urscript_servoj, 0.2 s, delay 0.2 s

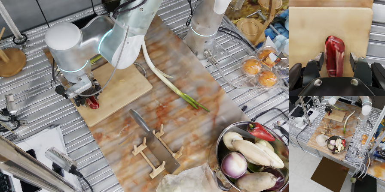R joints 16 -32 -1 111 0 53 -83, 587 45 39, -1 0 -100, 99 14 -1, 55. Camera 623 546 990, -24 -39 -89, -88 48 2
servoj([0.2718, -0.5610, -0.0120, 1.9385, 0.0043, 0.9249, -1.4521])
rq_move(110)

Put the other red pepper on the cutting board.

servoj([0.2717, -0.5138, -0.0117, 1.9358, 0.0020, 0.8745, -1.4520])
rq_move(109)
